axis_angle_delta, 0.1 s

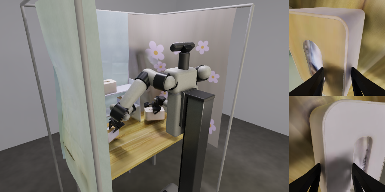R 413 -190 118, 39 -15 -91, 77 -48 41, 45. L 380 268 120, 42 27 -86, -80 -33 -50, 40. Camera -629 809 795, 72 -60 -34, -64 -77 0

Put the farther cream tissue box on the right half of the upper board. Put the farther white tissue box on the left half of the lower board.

right position: 0.4 -0.2 0.6; rotation: -0.60 -0.79 -0.10 1.0; gripper: 3.8
left position: 0.1 -0.3 0.3; rotation: -0.80 0.58 0.17 0.7; gripper: 3.2
